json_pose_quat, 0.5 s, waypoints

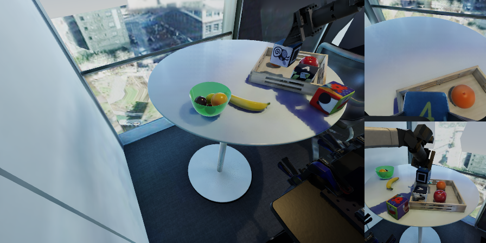R 580 -105 172, 80 21 -55, 24 -97 -1, 66. Camera 143 546 447, 66 -24 -71, -42 -90 -8
{"arm": {"position": [0.580, -0.105, 0.172], "rotation": [0.064, -0.875, -0.106, -0.467], "gripper": 0.066}}

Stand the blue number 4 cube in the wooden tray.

{"arm": {"position": [0.593, -0.115, 0.108], "rotation": [0.039, -0.870, -0.076, -0.486], "gripper": 0.061}}
